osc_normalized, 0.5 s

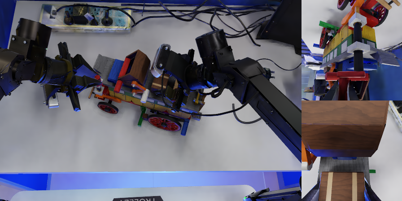R 319 -68 183, 22 67 -71, 95 -32 -1, 50. L 312 90 217, 17 -70 -70, 97 24 0, 13. Camera -4 10 856, 38 -7 -92, -4 -100 6

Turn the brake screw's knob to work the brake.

[0.000, -0.001, -0.002, 0.001, 0.001, -0.004, 0.80, 0.070, 0.106, -0.007, -0.006, 0.012, 0.006, 1.00]
